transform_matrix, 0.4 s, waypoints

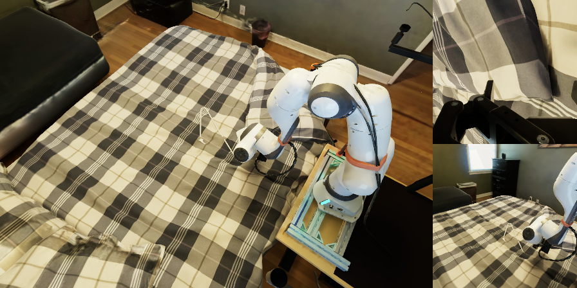R 436 -95 127, 9 -75 -65, -11 64 -76, 88. Camera 228 586 1203, 29 -41 -86, -81 -58 0
matrix: -0.990 -0.108 0.089 0.436 -0.138 0.644 -0.752 -0.095 0.024 -0.757 -0.653 0.127; gripper: 0.088

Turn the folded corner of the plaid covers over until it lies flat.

matrix: -0.982 -0.110 0.154 0.458 -0.189 0.554 -0.811 -0.107 0.004 -0.825 -0.565 0.102
